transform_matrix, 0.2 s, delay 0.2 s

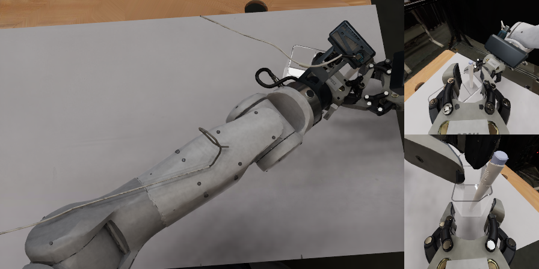R 471 -279 52, 30 92 -25, 95 -31 0, 66. L 477 -277 138, 54 -79 -30, -83 -56 0, 44. Camera 167 19 921, 25 -2 -97, -8 -100 0
right matrix: 0.074 0.952 0.298 0.471 0.235 -0.307 0.922 -0.279 0.969 0.002 -0.246 0.052; gripper: 0.066
left matrix: 0.169 -0.828 0.535 0.477 -0.252 -0.561 -0.789 -0.277 0.953 -0.001 -0.303 0.138; gripper: 0.044

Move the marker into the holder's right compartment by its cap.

right matrix: 0.079 0.949 0.305 0.471 0.232 -0.315 0.920 -0.280 0.969 -0.002 -0.245 0.052; gripper: 0.090
left matrix: 0.168 -0.828 0.535 0.449 -0.252 -0.561 -0.788 -0.236 0.953 -0.002 -0.303 0.178; gripper: 0.045
